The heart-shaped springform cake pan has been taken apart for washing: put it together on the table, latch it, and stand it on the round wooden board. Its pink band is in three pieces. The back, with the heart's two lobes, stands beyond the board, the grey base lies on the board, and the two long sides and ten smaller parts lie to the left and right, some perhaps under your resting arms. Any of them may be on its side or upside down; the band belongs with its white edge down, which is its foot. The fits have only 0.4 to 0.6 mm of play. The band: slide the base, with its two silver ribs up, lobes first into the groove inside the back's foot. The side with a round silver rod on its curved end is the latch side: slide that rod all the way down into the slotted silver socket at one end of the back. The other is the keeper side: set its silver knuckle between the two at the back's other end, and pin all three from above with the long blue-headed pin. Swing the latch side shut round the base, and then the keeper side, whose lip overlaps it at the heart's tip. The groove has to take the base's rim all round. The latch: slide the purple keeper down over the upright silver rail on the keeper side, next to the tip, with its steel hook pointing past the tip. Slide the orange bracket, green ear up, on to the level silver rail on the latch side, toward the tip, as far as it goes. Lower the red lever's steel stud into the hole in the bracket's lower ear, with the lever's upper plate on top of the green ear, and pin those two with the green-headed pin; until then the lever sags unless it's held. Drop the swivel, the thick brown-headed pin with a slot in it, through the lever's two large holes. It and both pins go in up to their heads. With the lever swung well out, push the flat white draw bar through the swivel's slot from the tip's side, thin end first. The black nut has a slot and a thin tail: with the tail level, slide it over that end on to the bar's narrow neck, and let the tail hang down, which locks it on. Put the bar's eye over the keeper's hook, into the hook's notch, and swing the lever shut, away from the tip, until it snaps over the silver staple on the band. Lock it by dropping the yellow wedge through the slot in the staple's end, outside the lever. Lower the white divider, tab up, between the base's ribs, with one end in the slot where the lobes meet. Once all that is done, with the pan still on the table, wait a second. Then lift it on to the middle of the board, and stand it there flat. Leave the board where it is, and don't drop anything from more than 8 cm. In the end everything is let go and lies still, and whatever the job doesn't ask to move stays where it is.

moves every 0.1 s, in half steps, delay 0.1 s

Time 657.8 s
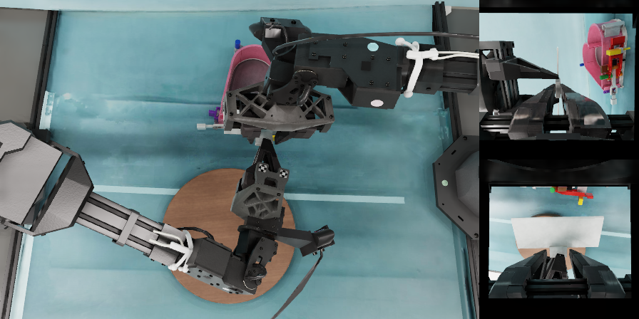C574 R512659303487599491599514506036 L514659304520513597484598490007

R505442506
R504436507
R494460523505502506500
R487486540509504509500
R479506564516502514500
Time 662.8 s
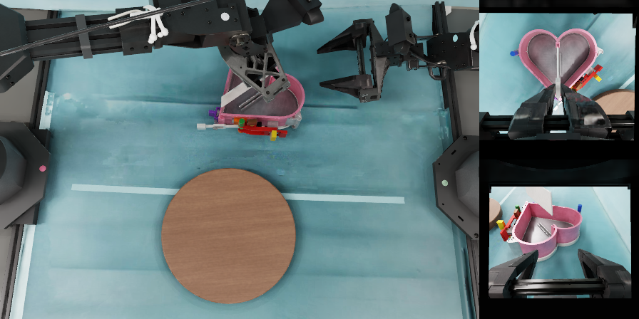C574 R542684349404528497496496600065 L509667337519596518560503420007

R513520485491500500500 L505512502
R509518491490502498500 L504514498
R508518494490502498500 L504518498
R508518494490502498500 L504520498
R507518492490502498500 L506522499
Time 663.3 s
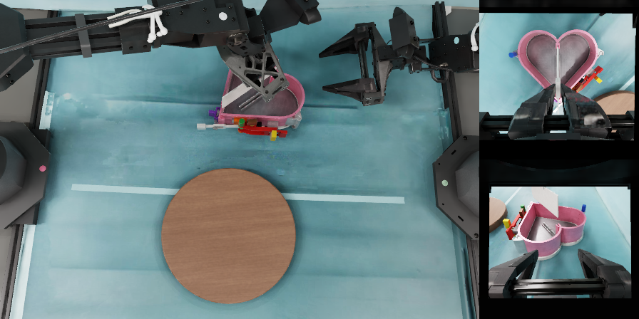C574 R543685347404526496494496600065 L509669338521596517560501420007

R506514495492502497500 L504518500
R504508498 L504514498
R502506499 L504512498
R501504497 L504510500
L504512500
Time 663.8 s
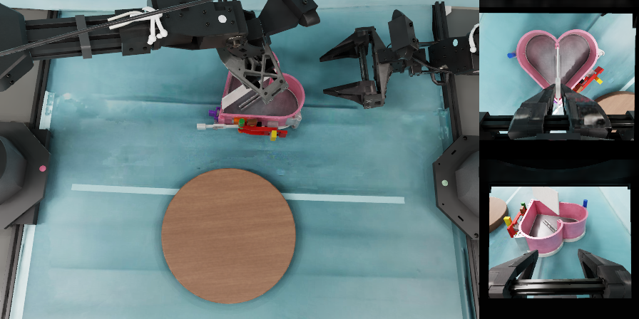C574 R543687347404527495495500600065 L509670338521596517560501420007

L504512500
L504510500
L502508499
L503504501
hold
